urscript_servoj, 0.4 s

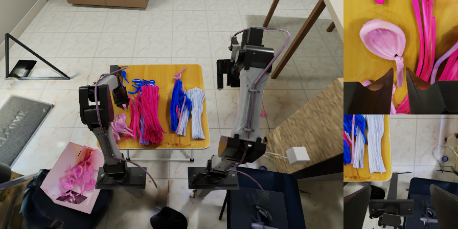R joints -11 85 112 -88 -5 -10, 273 -254 325, 49 0 -87, 1 -100 1, 87. L joints 5 114 78 -41 -3 -11, 377 246 26, 21 7 -98, 29 -96 0, 18. Camera -187 -39 914, 50 2 -87, 0 -100 -2
servoj([-0.1845, 1.4830, 1.9475, -1.5317, -0.0869, -0.1760]) # right
rq_move(0) # right
servoj([0.0959, 1.9964, 1.3529, -0.7125, -0.0439, -0.1976]) # left
rq_move(201) # left

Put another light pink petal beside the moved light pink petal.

servoj([0.0959, 1.9977, 1.3529, -0.7125, -0.0439, -0.2009]) # left
rq_move(223) # left
